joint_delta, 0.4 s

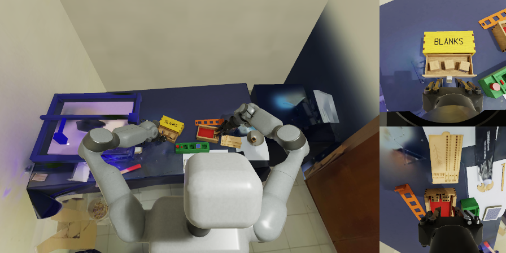R joints 28 56 -100 56 -116 6 49, 598 -151 79, 6 50 -86, -98 18 4, 34. L joints -32 -56 107 -77 -114 26 -10, 583 205 38, 33 -16 -93, -42 -91 0, 38. Camera -87 24 1347, 50 0 -86, -1 -100 -1

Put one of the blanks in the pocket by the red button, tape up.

R500500500500500500500499 L469506500480499524495501
